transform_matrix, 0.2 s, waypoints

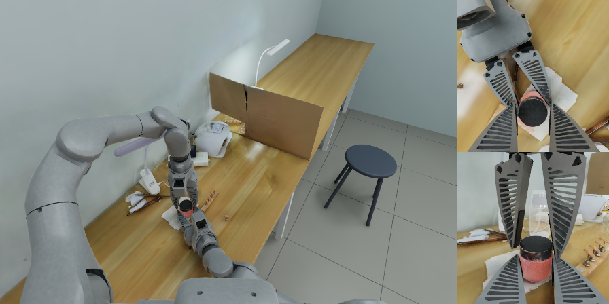R 534 158 18, 86 44 -27, 46 -89 0, 53. L 531 158 58, -1 0 -100, -6 100 0, 57. Camera -125 1 878, 76 0 -64, 2 -100 2
right matrix: 0.243 0.457 0.856 0.534 0.124 -0.890 0.439 0.158 0.962 0.000 -0.273 0.018; gripper: 0.053
left matrix: -0.998 -0.055 -0.006 0.531 -0.055 0.998 0.005 0.158 0.006 0.005 -1.000 0.058; gripper: 0.057

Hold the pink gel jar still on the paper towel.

right matrix: 0.246 0.452 0.857 0.534 0.122 -0.892 0.435 0.158 0.962 -0.003 -0.275 0.019; gripper: 0.038
left matrix: -0.985 -0.174 -0.002 0.532 -0.174 0.985 -0.004 0.157 0.003 -0.004 -1.000 0.060
